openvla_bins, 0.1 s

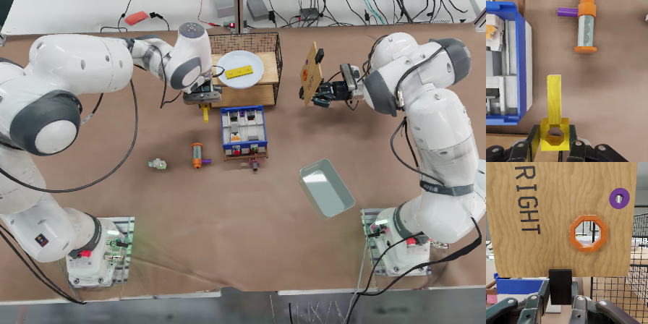R 235 -264 1118, -100 6 -2, -7 -91 40, 27. L -144 -219 1092, -1 40 92, -99 11 -6, 32. Camera 1055, -1 -40 -91

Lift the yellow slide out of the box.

128 128 128 128 128 128 0 124 130 132 128 127 129 0
